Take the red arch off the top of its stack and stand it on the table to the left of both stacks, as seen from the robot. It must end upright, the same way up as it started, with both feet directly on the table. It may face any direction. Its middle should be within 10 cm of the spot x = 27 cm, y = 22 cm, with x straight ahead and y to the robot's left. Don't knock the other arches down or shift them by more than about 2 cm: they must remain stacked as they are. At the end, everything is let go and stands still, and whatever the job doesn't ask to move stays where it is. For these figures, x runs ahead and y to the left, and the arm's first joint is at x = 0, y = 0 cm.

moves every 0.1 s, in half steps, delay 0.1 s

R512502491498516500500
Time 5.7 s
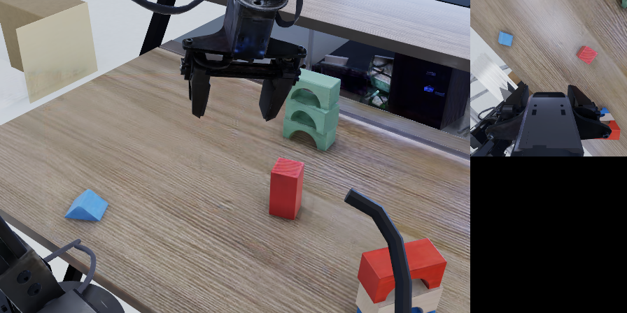C536 R501566360480598509404482480056

R521504481496532498500
R535504472494540496500
R542504464494540496500
R552504458494542494500
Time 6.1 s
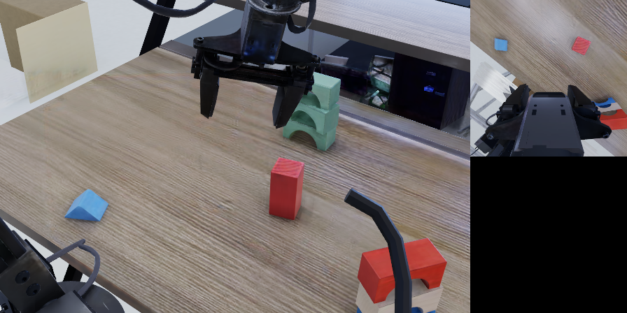C536 R505566357481597511402480503056

R558508451492542494500
R562510449490542494500
R564510447490542494500
R564508449490542494500
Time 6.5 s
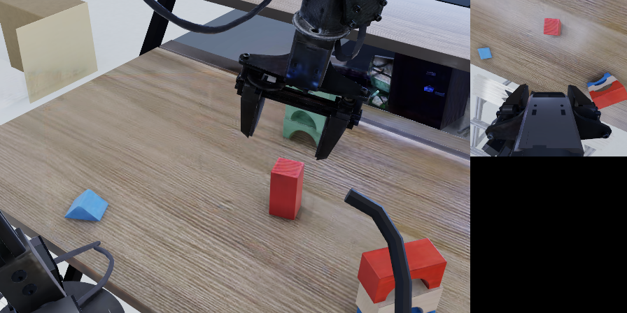C536 R515569348484598511407481532056

R564508449490542494500
R560510449490540494500
R558512449490540494500
R552516454490540494500
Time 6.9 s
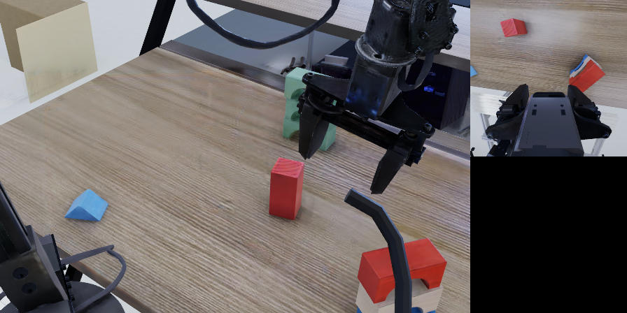C536 R527570340487599510421484559056

R546520458490538494500
R529514471492524494500
R519518479494522494500
R515524481492526494500
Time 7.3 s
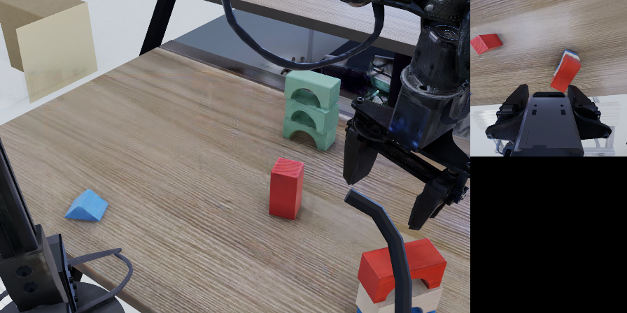C536 R533573336491599509435488575056

R513524479492522496500
R507522484492520498500
R503520486492520498500
R501520488492518498500
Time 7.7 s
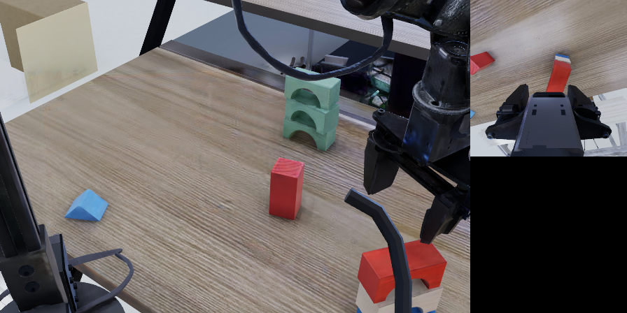C536 R536577334494600507449491586056

R501518488492516498500
R500518490492520498500
R498520490490526498500
R498516490492520496500
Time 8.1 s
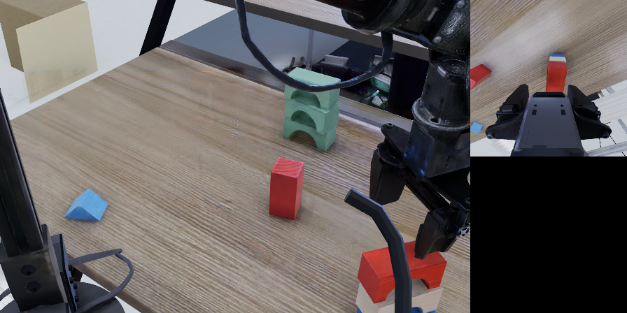C536 R536580333495600505467494594056

R500508490494508496500
R498504492494498498500
R498502492
R498502492
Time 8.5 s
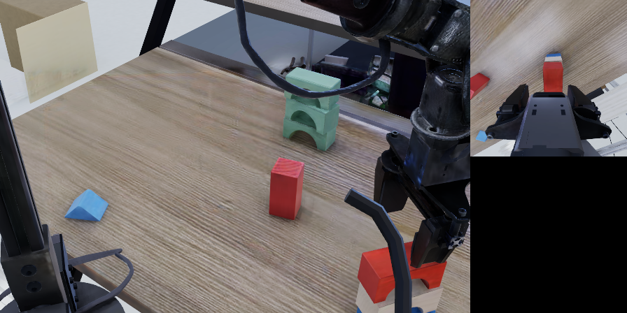C536 R536580332496600504472495596056

R498502492
R498502492
hold
hold
hold
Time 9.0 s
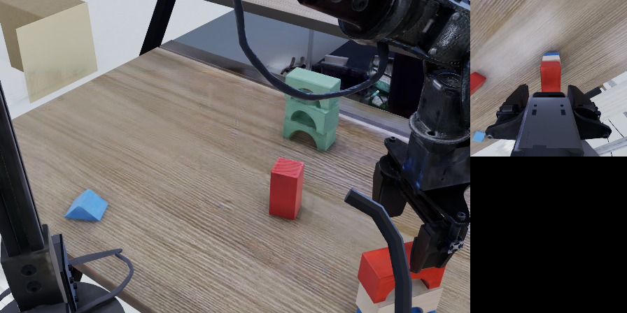C536 R536581332496600502471497596056

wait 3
R502512498
R502526496
R500538494
R498544494
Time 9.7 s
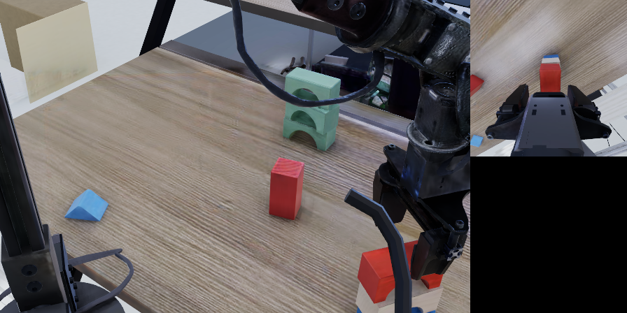C536 R536585332498600503470497595056

R498534496
R500516496500502502460
R500506496500502502460
R502502498500502502460
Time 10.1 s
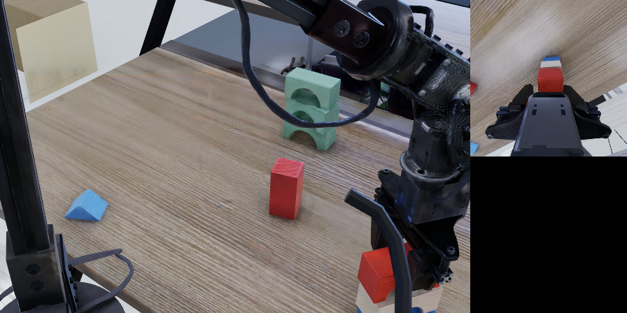C536 R536589332497600502470497595029

R502502498500502500472
R500502498500500502472
R502502498500502502472
R500474498
R500446500
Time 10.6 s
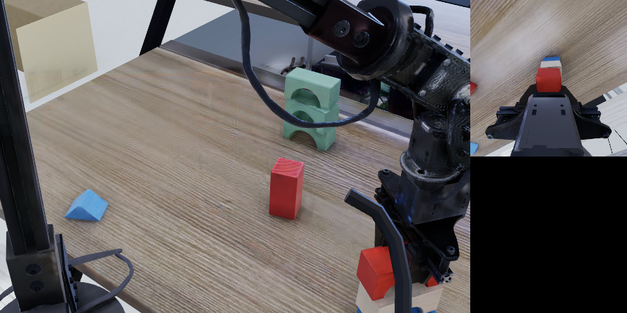C536 R535589331496600502470497595029

R500458500
R508476502502500494490
R504492500
R504492500
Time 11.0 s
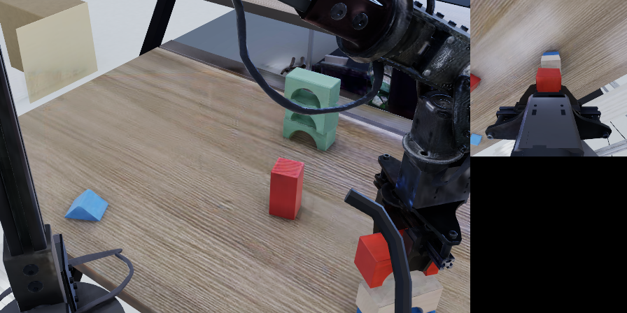C536 R535585331495600501470497595029

R502492502
R502492500
R502494500
hold
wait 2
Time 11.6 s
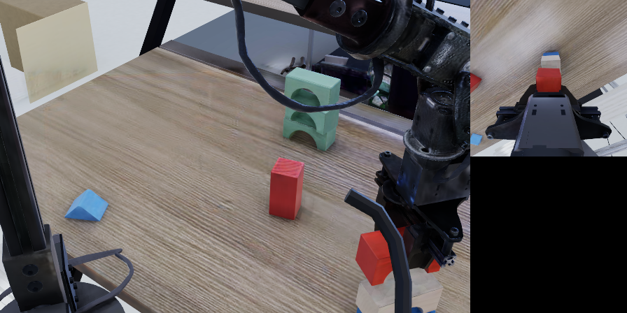C536 R535584331495600502470497595029

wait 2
R479500523
R460498544
R462498538
R456502540
R450504546
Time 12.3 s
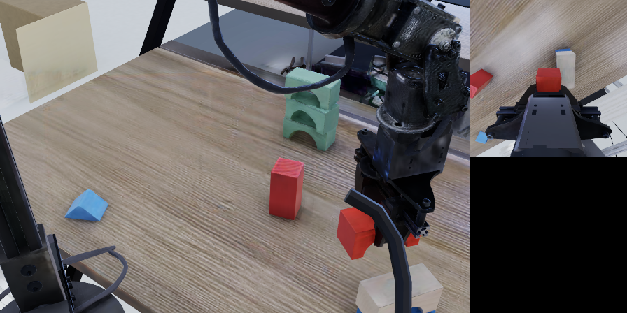C536 R530582338498600502472497596029

R440504555
R440504555
R440504557
R440504555
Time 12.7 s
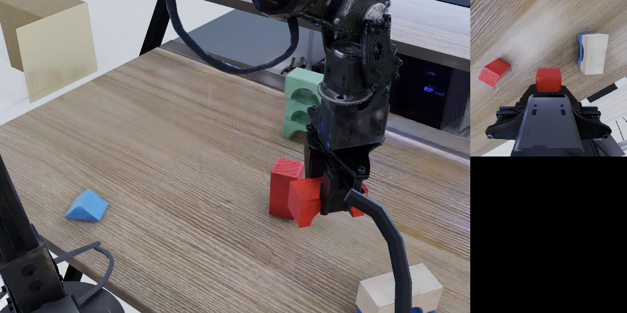C536 R521582347497600502472498596029

R438506555
R438508555
R438508553
R438508553
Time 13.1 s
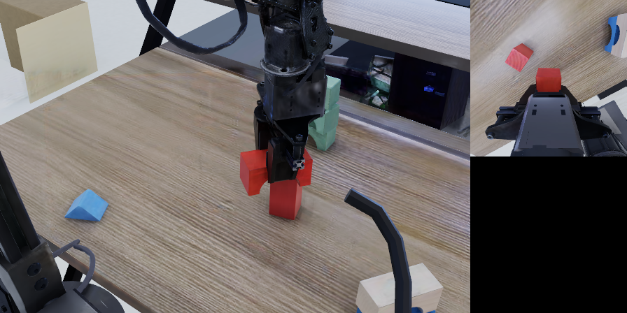C536 R509582359498600501471498596029

R438508555
R438510555
R438512555
R438512557
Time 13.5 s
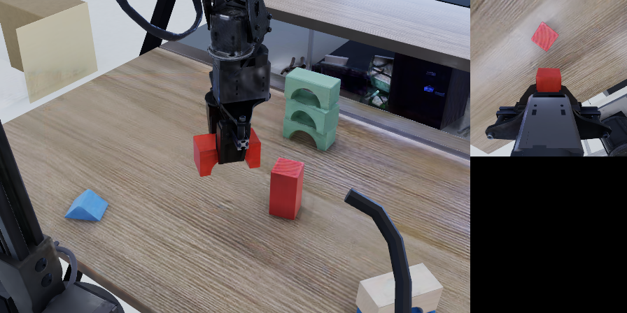C536 R498583367497600499471500596029

R438514555
R438516555
R438518555
R440520557
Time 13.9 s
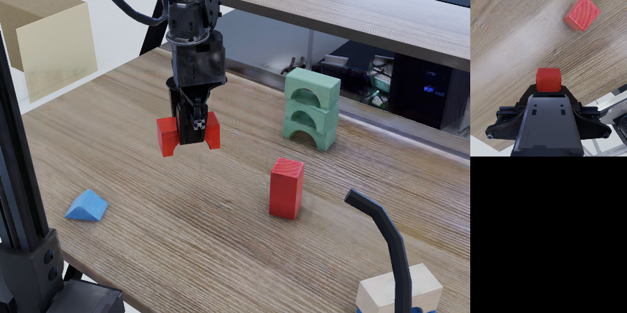C536 R488585378498600499470501596029

R438524555
R438530553
R438532549
R444542545
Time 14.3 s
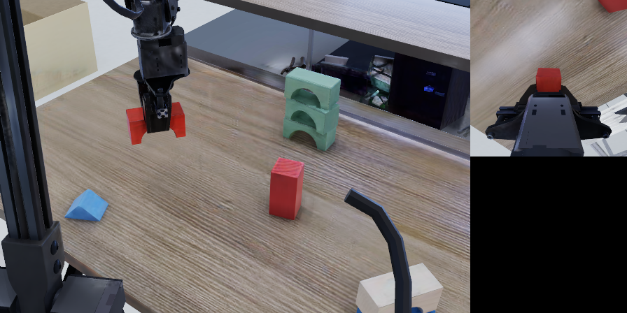C536 R478589388498600499470501595029

R452548538
R459544530
R465536524
R475524513
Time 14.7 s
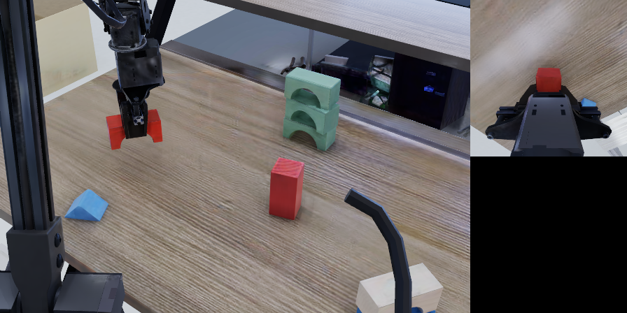C536 R472596395498600499469501595029

R484524507
R488526507
R486528505
R486522505
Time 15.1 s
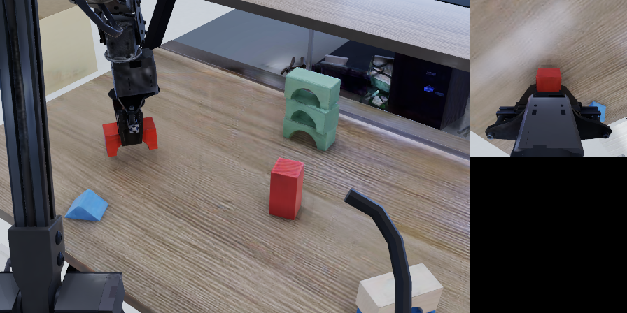C536 R471600396498600499469501595029

R486520503
R488520503
R488520503
R488522503
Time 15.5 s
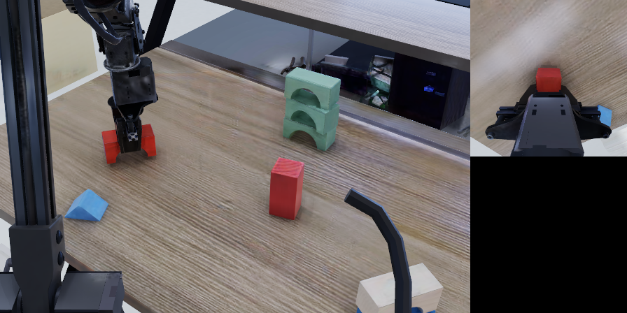C536 R470603396498600499469501595029

R490516502
R490514500
R490512496
R490512496
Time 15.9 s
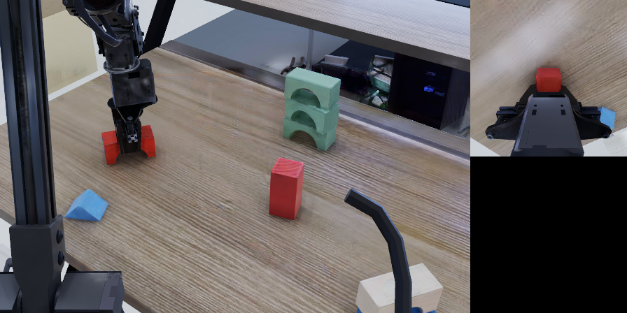C536 R470603397498600500469500595029

R490512496
R490512496
R494510498
R494508498
R496508496
R498506498
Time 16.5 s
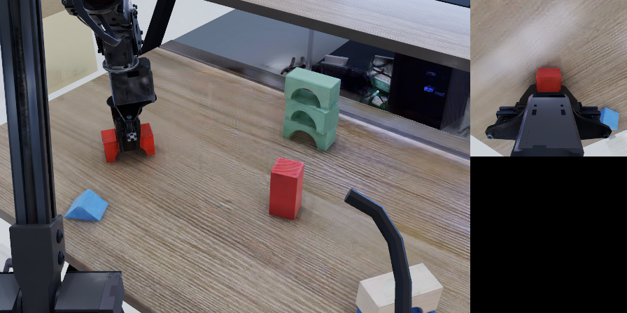C536 R470603398498600501469498595029

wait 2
R498502498500500500520
R498502498500500500520
R498502498500500500517
R500490502
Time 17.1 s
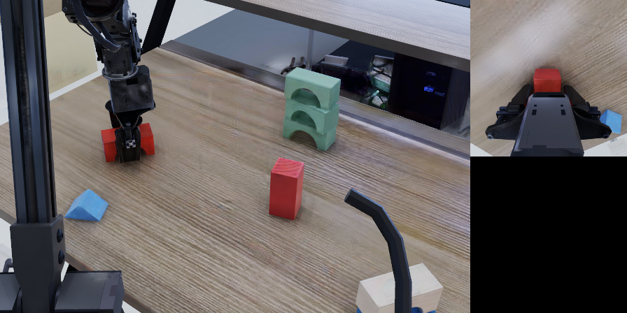C536 R469606398498600499468500595047

R502490502
R502494500
R502494502
R502460502500500500509
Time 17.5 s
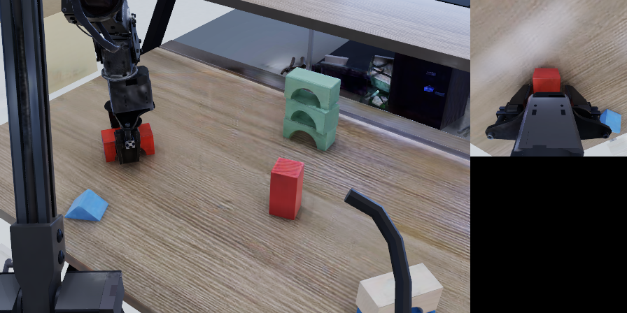C536 R469606398498600499468500595047

R502426502500500500509
R502404504502500500505
R502396508
R502432508
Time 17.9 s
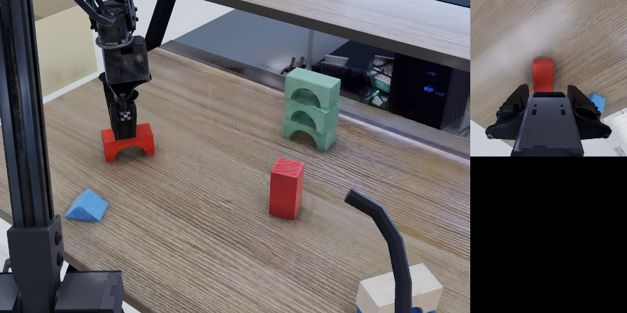C536 R469591397498600498468502595055

R502472506
R502494502
hold
hold
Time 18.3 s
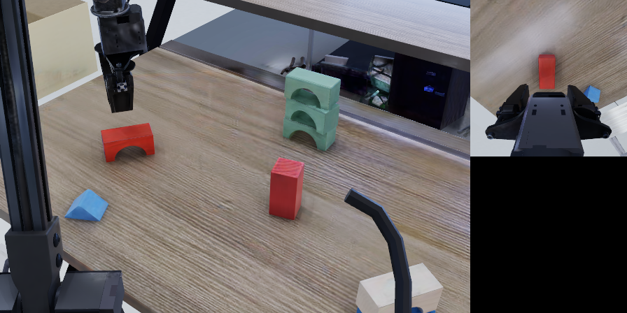C536 R469587397498600500468499595055

hold
hold
hold
hold
hold
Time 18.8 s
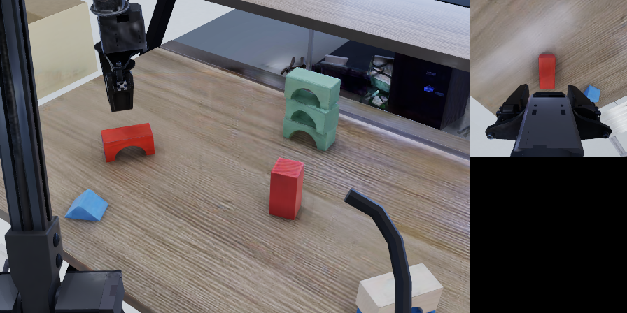C536 R469586398498600501468499595055

hold
hold
hold
hold
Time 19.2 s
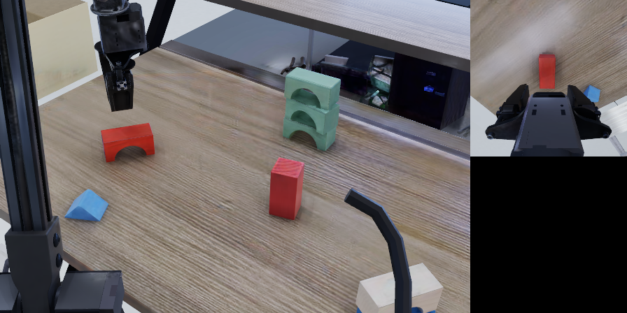C536 R469586398498600501468499595055

hold
hold
hold
hold
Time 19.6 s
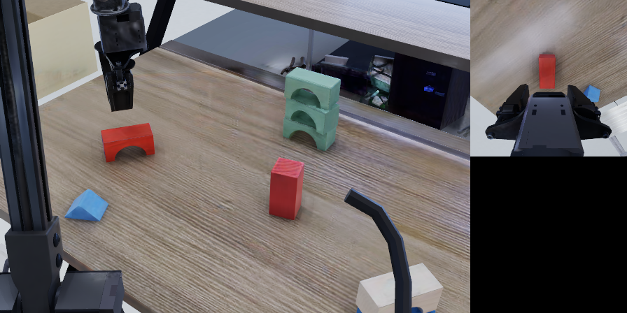C536 R469586398498600501468499595055

done
